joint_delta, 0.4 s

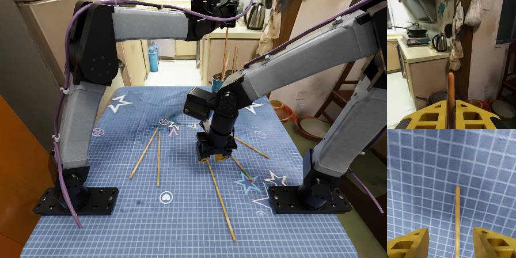R joints 66 90 51 -43 0 55, 116 -52 52, 6 14 -99, 19 -97 -12, 35. L joints -47 121 113 11 -20 1, 473 -120 393, 89 -46 5, -46 -89 0, 3. Camera -237 4 478, 76 -1 -66, -1 -100 0

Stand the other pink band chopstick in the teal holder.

R500500500500500500501 L511552430567510464497
